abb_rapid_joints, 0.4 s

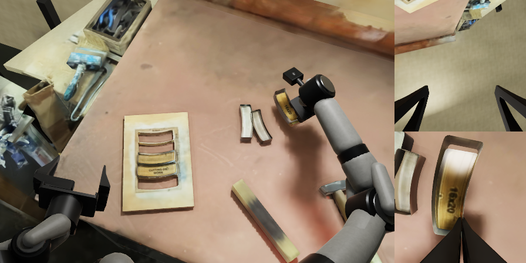R joints -59 42 -39 -83 13 79 -56, 546 -286 82, 18 10 -98, 53 -85 2, 1. L joints 30 69 125 -142 -6 -80 -55, 278 251 326, 93 -2 -36, 12 96 26, 89. Camera 29 18 999, 44 0 -90, 1 -100 1
T_ROB_R: MoveAbsJ [-58.6,41.6,-39.0,-83.3,12.7,78.6,-56.1], vmax, fine, tool0;
T_ROB_R: g_MoveTo 1.0;
T_ROB_L: MoveAbsJ [29.5,69.0,125.1,-142.5,-6.1,-79.6,-55.3], vmax, fine, tool0;
T_ROB_L: g_MoveTo 88.8;

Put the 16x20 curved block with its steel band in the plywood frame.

T_ROB_R: MoveAbsJ [-59.5,42.2,-40.8,-88.4,13.8,78.4,-56.9], vmax, fine, tool0;
T_ROB_R: g_MoveTo 0.0;
